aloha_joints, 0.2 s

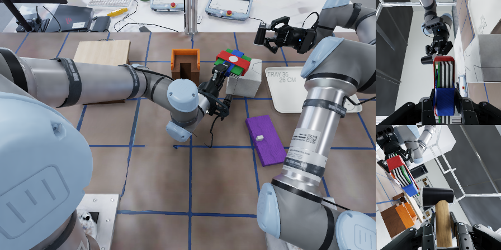R joints 68 -24 34 15 -34 92, 689 -270 239, -14 96 24, 45 -15 88, 25. L joints -123 -112 -111 -137 -91 270, 527 -124 208, 84 -54 0, 0 1 -100, 30. Camera 4 -2 725, 49 2 -87, 2 -100 -1
[-2.147, -1.951, -1.932, -2.392, -1.586, 4.714, 0.37, 1.182, -0.411, 0.589, 0.269, -0.590, 1.613, 0.31]

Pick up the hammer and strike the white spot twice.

[-2.220, -2.060, -1.821, -2.393, -1.702, 4.715, 0.00, 1.182, -0.411, 0.589, 0.269, -0.590, 1.613, 0.00]
